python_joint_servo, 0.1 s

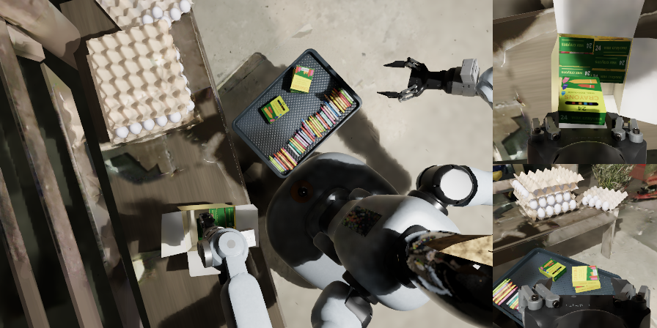R joints -157 55 128 131 72 -31 -45, 279 -391 245, 74 35 -57, 41 -91 -2, 85. L joints 78 49 -46 -119 -22 -2 61, 416 312 207, 26 19 -95, -72 70 -6, 66. Camera 404 111 1242, 3 -4 -100, -78 -63 0
right.servo_j([-2.738, 0.955, 2.233, 2.291, 1.257, -0.536, -0.786])
right.gripper.move(0.085)
left.servo_j([1.357, 0.863, -0.797, -2.071, -0.390, -0.042, 1.060])
left.gripper.move(0.066)

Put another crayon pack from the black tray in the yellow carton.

right.gripper.move(0.086)
left.servo_j([1.295, 0.858, -0.707, -2.151, -0.262, -0.001, 1.048])
left.gripper.move(0.050)
